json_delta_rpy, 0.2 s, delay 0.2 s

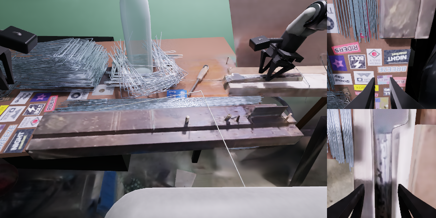R 525 -289 60, -2 20 -98, 100 4 -1, 43. L 352 402 155, 1 -1 -100, -100 -6 -1, 18. Base. Camera 64 59 369, 70 -1 -72, -1 -100 0

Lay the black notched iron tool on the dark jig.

{"right": {"position": {"x": 0.5, "y": 0.8, "z": -0.7}, "grip": 0.00}, "left": {"grip": 0.22}}
